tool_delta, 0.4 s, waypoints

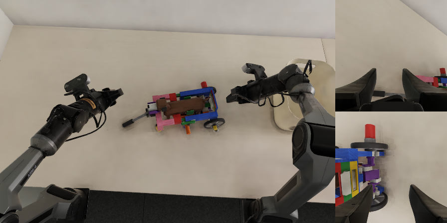R 244 786 361, -50 86 9, 86 49 14, 52. L -187 699 333, 20 75 62, 89 -41 21, 38. Camera 878, 0 93 37, 100 0 0

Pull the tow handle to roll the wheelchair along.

R502503500501502503499 L484486488514478430501
